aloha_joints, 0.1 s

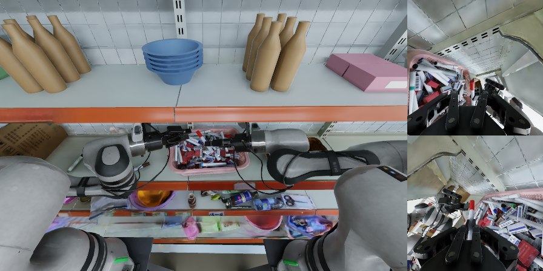R joints 103 -85 -126 -154 -65 184 -6, 390 -13 148, 21 93 -30, 59 -36 -72, 14. L joints -90 -88 124 -165 32 193 17, 419 77 176, 45 -88 -18, -22 -30 93, 47. Camera -28 0 622, 70 1 -71, 1 -100 -1
[-1.565, -1.528, 2.163, -2.878, 0.557, 3.375, 0.291, 0.52, 1.798, -1.475, -2.203, -2.694, -1.140, 3.219, -0.105, 0.15]

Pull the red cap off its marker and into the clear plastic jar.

[-1.559, -1.544, 2.167, -2.883, 0.556, 3.381, 0.309, 0.52, 1.787, -1.521, -2.204, -2.683, -1.149, 3.224, -0.119, 0.00]
